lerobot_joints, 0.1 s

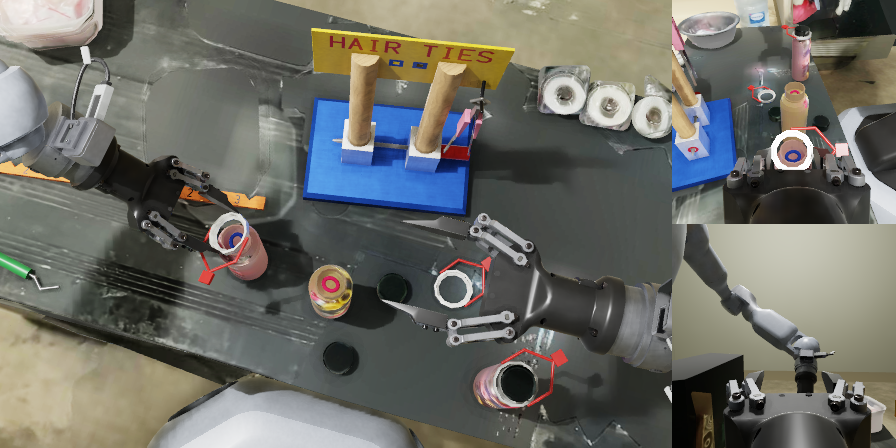R joints -51 31 -15 99 52 22 -62, 302 -46 418, 0 100 0, 100 0 0, 72. L joints 40 -34 24 -81 -17 -12 57, 333 159 175, -10 -74 -66, -99 12 1, 51. Camera 165 -23 1134, 21 6 -98, 26 -97 0
{"right_j1.pos": -50.7, "right_j2.pos": 30.6, "right_j3.pos": -14.6, "right_j4.pos": 99.5, "right_j5.pos": 51.6, "right_j6.pos": 22.3, "right_j7.pos": -61.9, "right_grip.pos": 80, "left_j1.pos": 39.9, "left_j2.pos": -34.1, "left_j3.pos": 24.5, "left_j4.pos": -81.4, "left_j5.pos": -16.9, "left_j6.pos": -12.2, "left_j7.pos": 56.8, "left_grip.pos": 57}

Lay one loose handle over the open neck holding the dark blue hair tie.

{"right_j1.pos": -50.7, "right_j2.pos": 30.6, "right_j3.pos": -14.6, "right_j4.pos": 99.5, "right_j5.pos": 51.6, "right_j6.pos": 22.3, "right_j7.pos": -61.9, "right_grip.pos": 80, "left_j1.pos": 40.1, "left_j2.pos": -34.7, "left_j3.pos": 24.8, "left_j4.pos": -80.6, "left_j5.pos": -16.2, "left_j6.pos": -12.6, "left_j7.pos": 56.5, "left_grip.pos": 12}
